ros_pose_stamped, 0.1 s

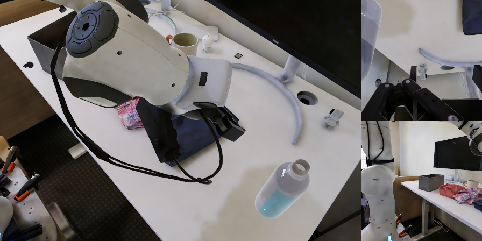R 546 -373 184, 63 -24 -74, 34 94 -2, 76. Camera 232 -529 582, 46 44 -78, 72 -70 3
pose: {position: {x: 0.5463, y: -0.3732, z: 0.1844}, orientation: {x: 0.155, y: 0.920, z: -0.071, w: 0.352}}
gripper: {position: 0.0755}

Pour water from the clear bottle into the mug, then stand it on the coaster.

pose: {position: {x: 0.5286, y: -0.4060, z: 0.1886}, orientation: {x: 0.168, y: 0.911, z: -0.079, w: 0.369}}
